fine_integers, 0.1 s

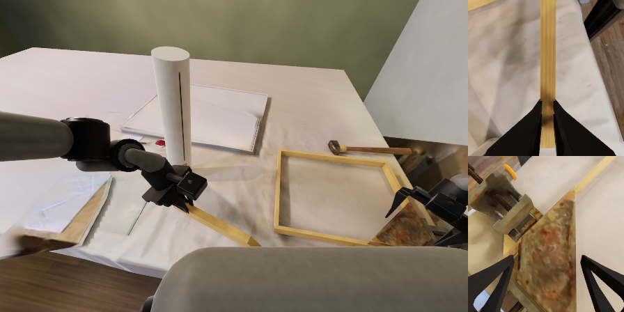R 250 -362 59, -31 43 -85, 84 55 -3, 89. L 293 166 84, -19 -39 -90, -88 48 -3, 13. Base. Camera 62 58 495, 70 -1 -71, 0 -100 1
24992,-36220,5856,-12563,-22947,-3259,8934,29330,16566,8381,13956,-23671,3534,1278,0,0,0

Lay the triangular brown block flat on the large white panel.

24948,-36064,5511,-12539,-22957,-3278,8931,29558,19208,6806,14039,-23707,3212,764,-31,-16,1
